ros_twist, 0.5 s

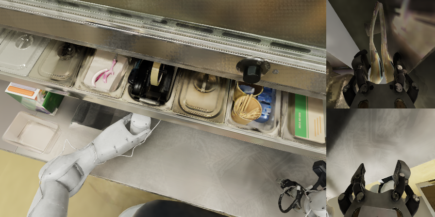R 338 -368 97, 32 -2 -95, -57 -80 -17, 83. L 672 210 49, 97 9 -21, -22 8 -97, 68. Camera 182 27 864, 41 11 -91, 26 -97 0

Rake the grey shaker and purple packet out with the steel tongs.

right_twist: {linear: {x: 0.000, y: 0.000, z: 0.000}, angular: {x: 0.00, y: 0.00, z: 0.00}}
right_gripper: {position: 0.084}
left_twist: {linear: {x: 0.022, y: -0.009, z: -0.002}, angular: {x: 0.00, y: 0.00, z: 0.11}}
left_gripper: {position: 0.028}
